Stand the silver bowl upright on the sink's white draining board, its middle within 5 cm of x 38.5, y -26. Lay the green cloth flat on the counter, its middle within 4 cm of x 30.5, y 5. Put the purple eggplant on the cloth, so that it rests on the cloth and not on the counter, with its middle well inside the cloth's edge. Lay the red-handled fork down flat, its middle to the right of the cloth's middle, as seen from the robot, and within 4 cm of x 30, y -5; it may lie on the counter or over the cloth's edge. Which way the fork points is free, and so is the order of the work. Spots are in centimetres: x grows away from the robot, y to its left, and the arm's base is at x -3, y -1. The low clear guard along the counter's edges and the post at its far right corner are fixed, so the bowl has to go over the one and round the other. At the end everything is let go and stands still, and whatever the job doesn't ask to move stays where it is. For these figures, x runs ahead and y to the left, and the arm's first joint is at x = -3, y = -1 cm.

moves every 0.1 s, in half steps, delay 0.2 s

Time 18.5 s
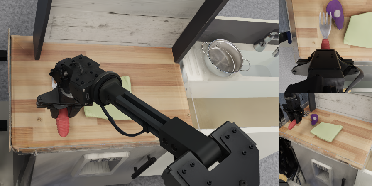C558 R527665325499600500401499483022

R633506541500508500490
R634506539500508500490
R631514534497508500490
R625522534497510500490
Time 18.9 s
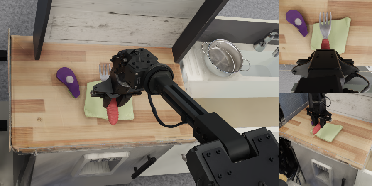C558 R551665334499600501402499482022

R581548520497508500490
R541566509499508502490
R512560497
R503544492
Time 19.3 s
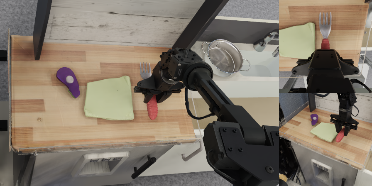C558 R569671340499600503401500488022

R502528491496498499519
R502518491496498499519
R501512493497500500516
R502512491
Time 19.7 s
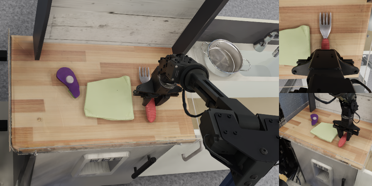C558 R569675340499600502401500488038

R502512491
R502512491
R501508493
R501506496
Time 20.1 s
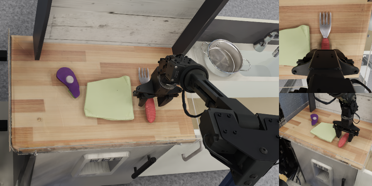C558 R569675340499600502401500488040

hold
hold
hold
hold
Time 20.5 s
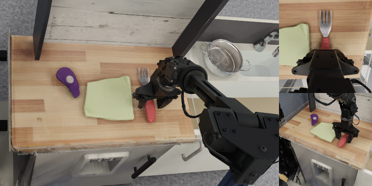C558 R569676339500600501401500488040

R500476500
R500450500
R472426506502490501500
R445408518504482501500
R407434531507470501507
R379470532507462501507
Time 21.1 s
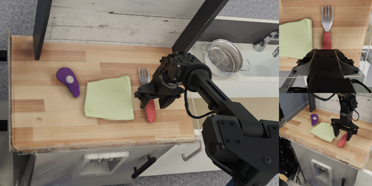C558 R566667338499600496401498484040

R367498528503456500508
R365510524500456500500
R372520522500458500506
R374522521500460500500
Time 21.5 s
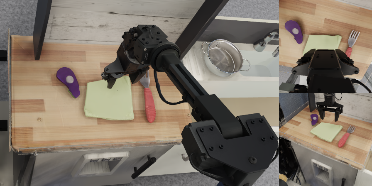C558 R543663345499600501409499458050

R401520514498468499500
R427516509498478499500
R464506505498490499500
R485500503
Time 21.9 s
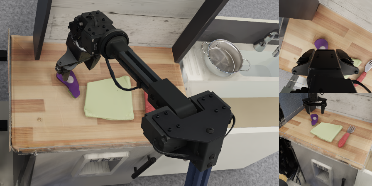C558 R523667348499600500420499440054

R494496501
R495494504
R496496502
R498494503
R498496503
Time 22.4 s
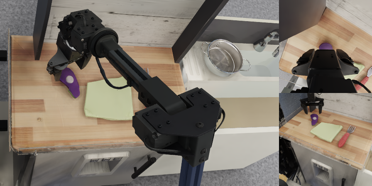C558 R522668348499600500421499439054

R497496500
hold
hold
hold
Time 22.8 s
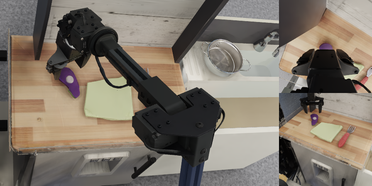C558 R522667348499600500421499439054

R503520500
R504542498
R507552498
R508552493
R505534494497498500460
R505518494497498500460
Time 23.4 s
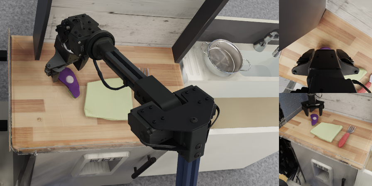C558 R522674349498600501421500439054

R505506496498500499460
R505504496500502500465
R504506495499502502465
R504504498500500500465
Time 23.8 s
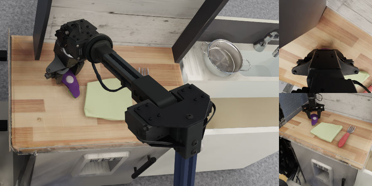C558 R522675349499600501421500438036

R507478498
R506450495
R515438494
R519430495
